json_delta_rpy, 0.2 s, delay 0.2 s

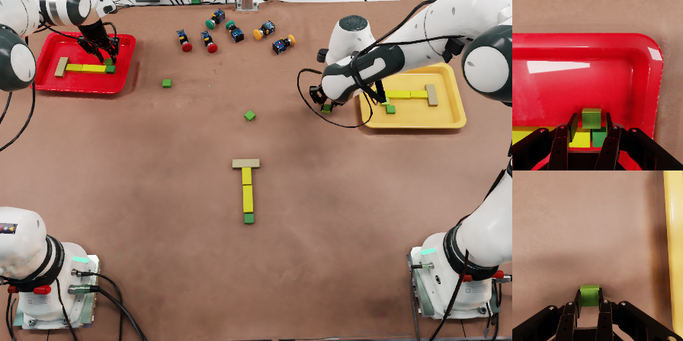R 495 -252 15, -1 1 -100, -16 -99 0, 27. L 716 504 25, -6 1 -100, -9 -100 0, 44. Camera -179 -14 1016, 41 0 -91, -2 -100 -1

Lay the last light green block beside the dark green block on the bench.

{"right": {"position": {"x": -15.6, "y": 8.8, "z": 15.4}, "rotation": {"roll": -0.1, "pitch": 0.1, "yaw": 1.0}, "grip": 0.00}, "left": {"position": {"x": -10.1, "y": -26.0, "z": 9.8}, "rotation": {"roll": 0.0, "pitch": -0.3, "yaw": 0.8}}}
